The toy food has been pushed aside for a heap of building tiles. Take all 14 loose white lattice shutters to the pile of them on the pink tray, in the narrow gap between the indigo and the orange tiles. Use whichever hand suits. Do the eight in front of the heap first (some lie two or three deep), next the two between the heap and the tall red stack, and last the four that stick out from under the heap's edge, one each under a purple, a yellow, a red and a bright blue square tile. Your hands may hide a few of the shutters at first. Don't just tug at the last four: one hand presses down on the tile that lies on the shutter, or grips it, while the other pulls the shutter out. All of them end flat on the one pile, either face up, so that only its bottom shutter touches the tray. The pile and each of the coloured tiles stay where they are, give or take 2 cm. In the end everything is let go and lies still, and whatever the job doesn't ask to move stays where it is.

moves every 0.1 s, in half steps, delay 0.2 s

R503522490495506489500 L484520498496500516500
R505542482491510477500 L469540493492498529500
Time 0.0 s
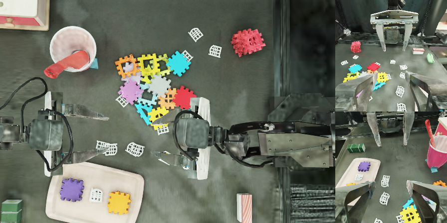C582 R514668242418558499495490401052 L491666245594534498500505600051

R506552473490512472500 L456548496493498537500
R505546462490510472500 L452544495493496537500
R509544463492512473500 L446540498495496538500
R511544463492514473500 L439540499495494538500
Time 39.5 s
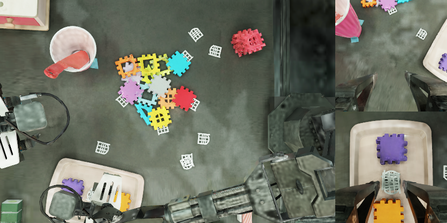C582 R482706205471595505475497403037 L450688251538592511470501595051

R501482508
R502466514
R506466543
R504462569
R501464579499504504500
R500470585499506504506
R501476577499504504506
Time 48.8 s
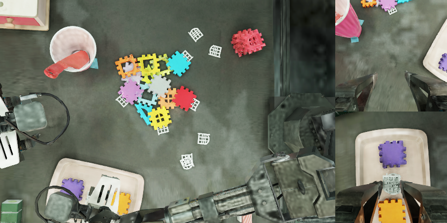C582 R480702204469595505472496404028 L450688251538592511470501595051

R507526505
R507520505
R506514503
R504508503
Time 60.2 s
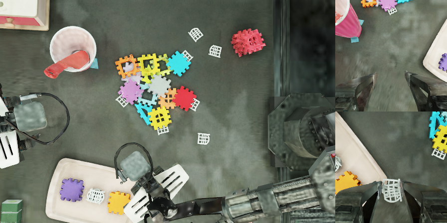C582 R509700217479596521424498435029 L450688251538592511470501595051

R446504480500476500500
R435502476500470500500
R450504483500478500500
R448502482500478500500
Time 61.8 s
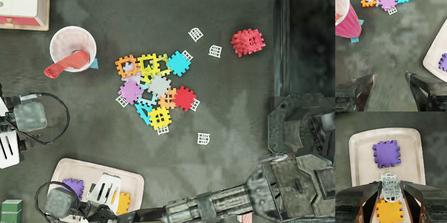C582 R480702206472596508467498405029 L450688251538592511470501595051

R492510497
R494512497
R494514497
R496512497
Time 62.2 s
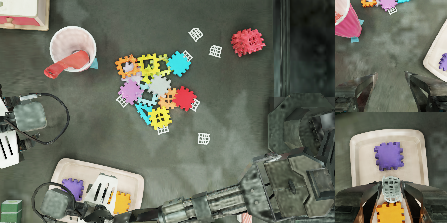C582 R479704205472596508468498405029 L450688251538592511470501595051

R496506497
R498504498
R500504498
R498504500
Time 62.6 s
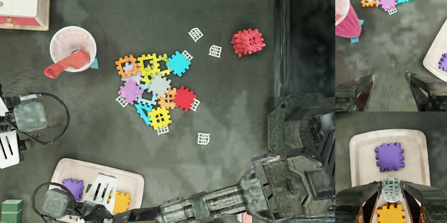C582 R479704205471596507469498405028 L450688251538592511470501595051

R498504498
R500504500
hold
hold
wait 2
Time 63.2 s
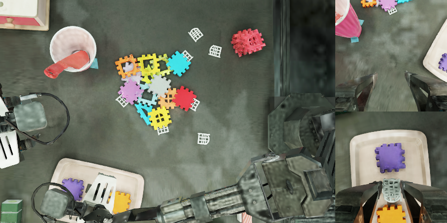C582 R478704205471595507469498405028 L450688251538592511470501595051

hold
R502502500500500500514
R500502500500500500508
hold
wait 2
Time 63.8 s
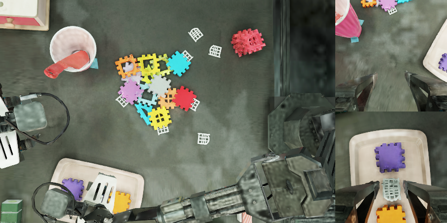C582 R478705205471595507469498405037 L450688251538592511470501595051

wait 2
R508484503
R517466509498498500500
R542462516
R557458526497494504500
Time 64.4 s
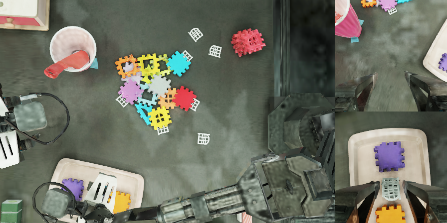C582 R481705206473596507469499405037 L450688251538592511470501595051

R562466531499494504500
R566472534499492504500
R570478534499492504500
R568484534499494504500
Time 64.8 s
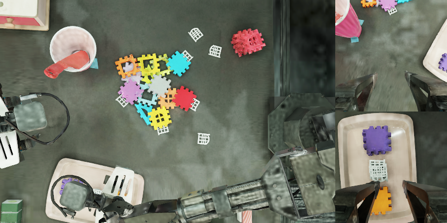C582 R492703211473596506471498404037 L450688251538592511470501595051

R568486534499494504505
R570488534499492504505
R570490532499492504500
R570490534499492504505
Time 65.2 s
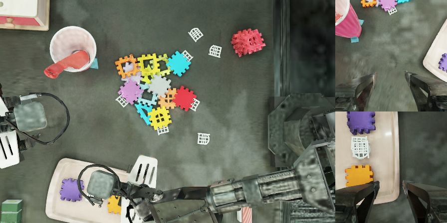C582 R504702216472596505475498403041 L450688251538592511470501595051

R572492535500492502505
R570494534500494502500
R572498533500494502500
R576500535500494502500
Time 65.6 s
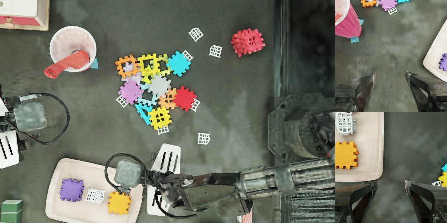C582 R519702223471596504479497402045 L450688251538592511470501595051

R574500533500492500500
R574500535500494500506
R576502535500494500506
R576504533500494500500
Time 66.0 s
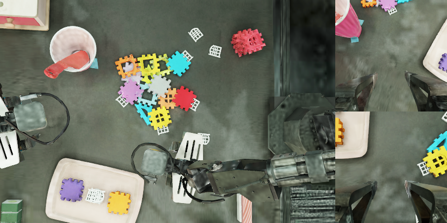C582 R530702228470595503482498402048 L450688251538592511470501595051

R576506533500494500500
R570508530500494500500
R561508527
R553508522500496498500
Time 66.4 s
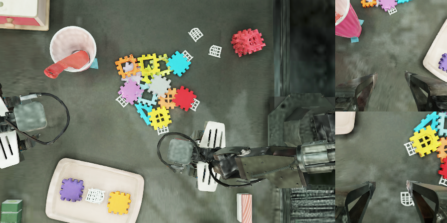C582 R544702234469595502486497401051 L450688251538592511470501595051

R544514516
R534518513
R529520510
R523518509501498496500
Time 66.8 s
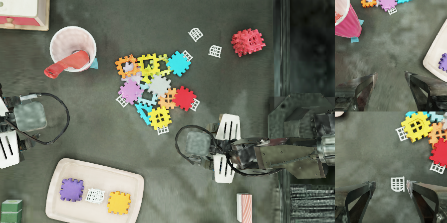C582 R550703237469595501487497401051 L450688251538592511470501595051

R521516507
R519514509
R519514507500496498500
R521516507
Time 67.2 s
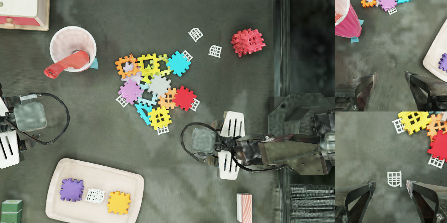C582 R552705238469595501487497401051 L450688251538592511470501595051

R516512504
R510508503
R508508501
R506508501
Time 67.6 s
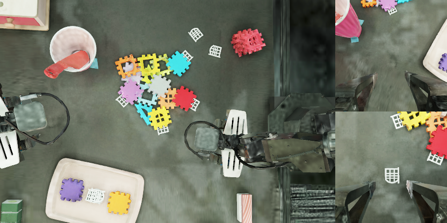C582 R554705239469595501489497401051 L450688251538592511470501595051

R508508501
R508508501
R506508501
R504506501
R504504501
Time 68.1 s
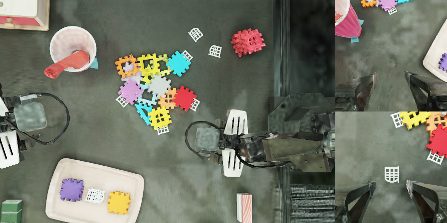C582 R555706239469595501489497401051 L450688251538592511470501595051

hold
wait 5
R486512502
R469522504
R469522504
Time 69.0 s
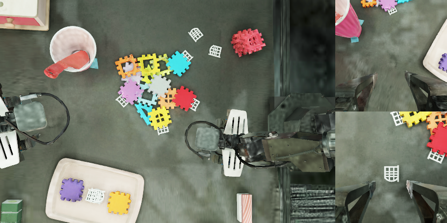C582 R555707239471596501489498401051 L450688251538592511470501595051

R478520501
R484512498
R488508498
R490506499
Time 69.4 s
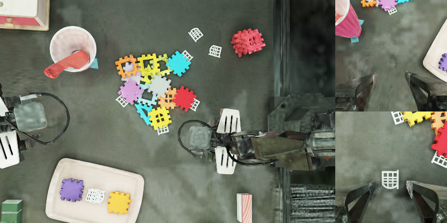C582 R552712239471596501489498401051 L450688251538592511470501595051

R494508499
R498506500500502500495
R500500500500500500495
R500500500500500500492
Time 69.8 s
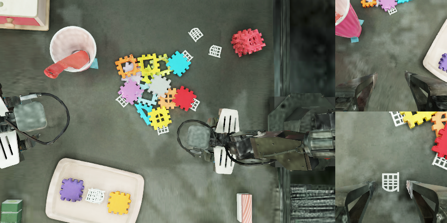C582 R552712240470596501489498401048 L450688251538592511470501595051

R496500499500500502492
R498500500500500502492
R500502500500500500511
R498502500500500500513
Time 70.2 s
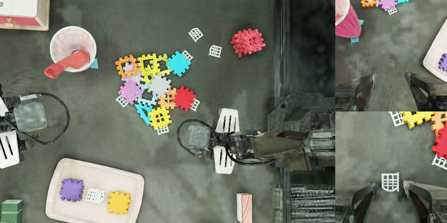C582 R552712240470595501489498401041 L450688251538592511470501595051

R500502498500500500492
R501504496500500500492
R503504496500500500492
R504504499500500498492
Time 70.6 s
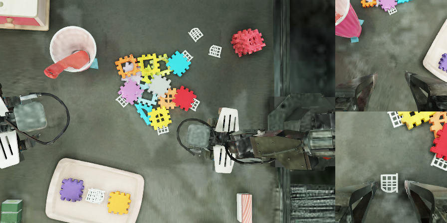C582 R551712240470595501488498401039 L450688251538592511470501595051

R502502498500500498495
R502502500500500498492
R504502501500500498492
R504502501500500498492
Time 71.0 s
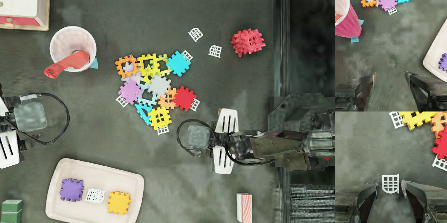C582 R551712239469595501488497401032 L450688251538592511470501595051

R502502502500500498492
R504502503500500498492
R504502503500500498495
R504502503500500498506
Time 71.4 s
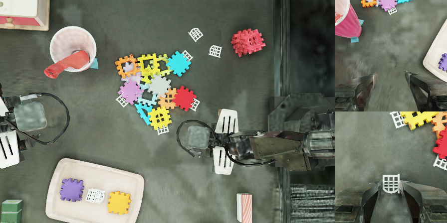C582 R551712239469595501489497401027 L450688251538592511470501595051

R500496502
R498488502502500500500
R494464499
R486440496
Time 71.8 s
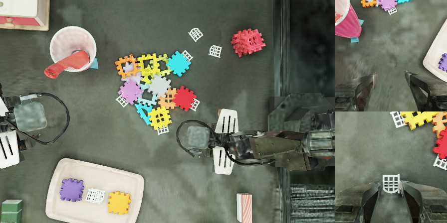C582 R552712239471596501489497401027 L450688251538592511470501595051

R481446493
R481466493499498506500
R483480493499498506500
R485484494499498506500
